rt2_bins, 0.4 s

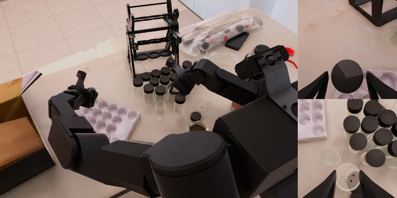R 442 -63 158, 47 30 -83, 52 -85 -1, 35. L 640 224 93, 56 -60 -57, -73 -68 0, 57. Camera -118 344 897, 58 -30 -76, -47 -88 0

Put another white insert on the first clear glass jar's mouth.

0 126 161 129 128 128 169 181 128 128 128 128 128 128 108
